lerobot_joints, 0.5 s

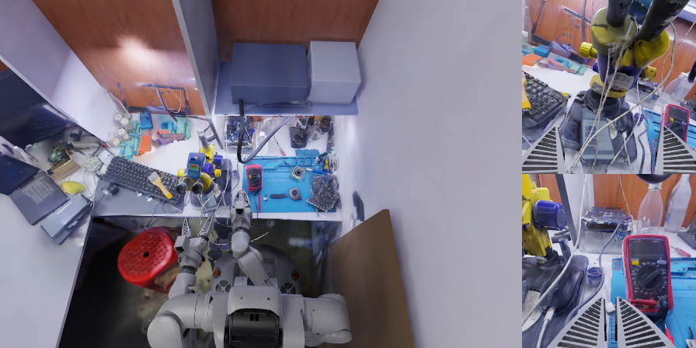R joints -69 10 -44 -117 -4 -42 -38, 495 89 79, 88 7 -47, 8 -100 0, 12. L joints 125 -18 -8 -164 -17 24 -13, 342 258 177, 93 0 -37, 13 -94 32, 119. Camera 58 -6 1338, 40 0 -92, 4 -100 1
{"right_j1.pos": -69.1, "right_j2.pos": 10.2, "right_j3.pos": -43.7, "right_j4.pos": -116.9, "right_j5.pos": -3.5, "right_j6.pos": -41.8, "right_j7.pos": -38.4, "right_grip.pos": 10, "left_j1.pos": 124.6, "left_j2.pos": -18.1, "left_j3.pos": -8.3, "left_j4.pos": -163.6, "left_j5.pos": -16.7, "left_j6.pos": 24.4, "left_j7.pos": -13.0, "left_grip.pos": 99}

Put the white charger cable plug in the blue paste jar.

{"right_j1.pos": -61.2, "right_j2.pos": 10.9, "right_j3.pos": -43.3, "right_j4.pos": -110.5, "right_j5.pos": 1.8, "right_j6.pos": -41.9, "right_j7.pos": -40.0, "right_grip.pos": 5, "left_j1.pos": 124.6, "left_j2.pos": -18.1, "left_j3.pos": -8.3, "left_j4.pos": -163.6, "left_j5.pos": -16.7, "left_j6.pos": 24.4, "left_j7.pos": -13.0, "left_grip.pos": 99}
